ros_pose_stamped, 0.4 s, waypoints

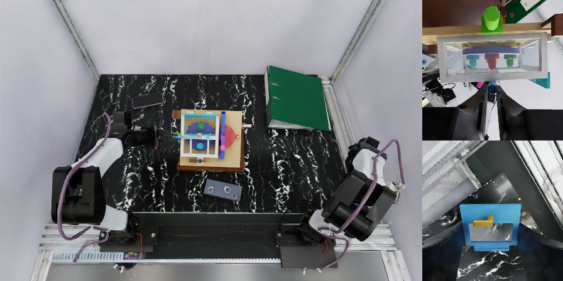R 134 -478 71, -29 -43 -86, -83 56 -1, 66. L 316 156 163, 41 -73 -55, 80 -1 61, 12. Camera -178 10 968, 51 1 -86, 0 -100 -1
right_pose: {position: {x: 0.1336, y: -0.4780, z: 0.0706}, orientation: {x: 0.449, y: -0.852, z: 0.129, w: 0.236}}
right_gripper: {position: 0.0656}
left_pose: {position: {x: 0.3161, y: 0.1558, z: 0.1631}, orientation: {x: 0.708, y: 0.522, z: -0.060, w: 0.473}}
left_gripper: {position: 0.0119}

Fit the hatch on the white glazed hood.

right_pose: {position: {x: 0.1356, y: -0.4771, z: 0.0701}, orientation: {x: 0.453, y: -0.850, z: 0.125, w: 0.237}}
right_gripper: {position: 0.0239}
left_pose: {position: {x: 0.3166, y: 0.1598, z: 0.1641}, orientation: {x: 0.711, y: 0.521, z: -0.059, w: 0.468}}
left_gripper: {position: 0.0000}
